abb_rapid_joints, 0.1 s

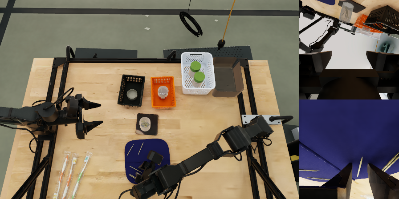R joints 28 138 105 -36 28 -133, -174 50 17, 28 50 -82, -90 43 -5, 18. L joints -1 18 1 6 -12 -19, 29 206 160, 18 -97 -17, 93 23 -28, 80. Camera -273 -2 1023, 39 1 -92, 1 -100 -1
T_ROB_R: MoveAbsJ [27.6,138.0,105.1,-36.3,28.0,-132.7], vmax, fine, tool0;
T_ROB_R: g_MoveTo 17.6;
T_ROB_L: MoveAbsJ [-1.1,17.9,1.4,6.1,-11.9,-18.5], vmax, fine, tool0;
T_ROB_L: g_MoveTo 79.8;

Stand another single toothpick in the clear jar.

T_ROB_R: MoveAbsJ [27.6,138.0,104.6,-35.4,27.7,-132.7], vmax, fine, tool0;
T_ROB_R: g_MoveTo 0.0;
